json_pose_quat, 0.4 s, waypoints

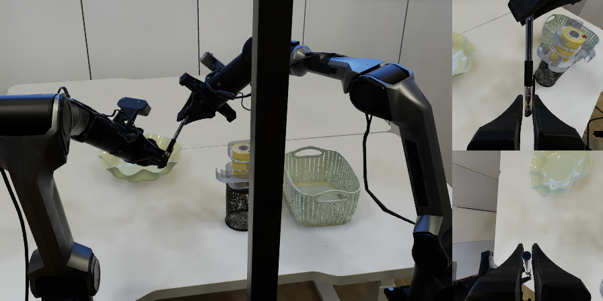R 370 96 252, 27 69 -67, 12 -71 -69, 7. L 297 155 193, 45 -63 -63, -73 -67 15, 10. Camera -709 145 737, 88 -11 -47, -12 -99 0
{"right": {"position": [0.370, 0.096, 0.252], "rotation": [0.377, -0.914, -0.003, -0.146], "gripper": 0.007}, "left": {"position": [0.297, 0.155, 0.193], "rotation": [0.234, 0.840, -0.333, 0.358], "gripper": 0.010}}

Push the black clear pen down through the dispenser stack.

{"right": {"position": [0.421, 0.071, 0.316], "rotation": [0.418, -0.869, 0.035, -0.261], "gripper": 0.000}, "left": {"position": [0.273, 0.154, 0.161], "rotation": [0.250, 0.852, -0.345, 0.304], "gripper": 0.000}}
